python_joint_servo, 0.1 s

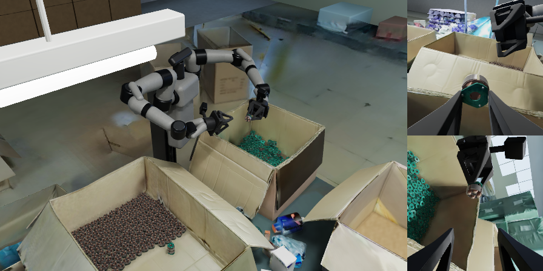R joints -79 94 -77 -102 17 -59 -16, 426 -233 1227, 50 84 -21, 42 -2 91, 46. L joints -82 39 -77 -93 89 -7 -51, 481 -111 1201, -10 -99 -6, -99 9 13, 27. Torso joints 640. Base. Camera 958 -1471 2072, -39 73 -56, 88 47 0
right.servo_j([-1.381, 1.643, -1.349, -1.779, 0.305, -1.028, -0.275])
right.gripper.move(0.046)
left.servo_j([-1.428, 0.677, -1.347, -1.624, 1.545, -0.121, -0.886])
left.gripper.move(0.027)
torso.move(0.640)
base.move(0.000, 0.000, 0.000)

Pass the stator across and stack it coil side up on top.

right.servo_j([-1.381, 1.587, -1.352, -1.816, 0.292, -0.955, -0.219])
right.gripper.move(0.048)
left.servo_j([-1.388, 0.655, -1.341, -1.656, 1.628, -0.116, -0.834])
left.gripper.move(0.021)
base.move(0.000, 0.000, 0.001)
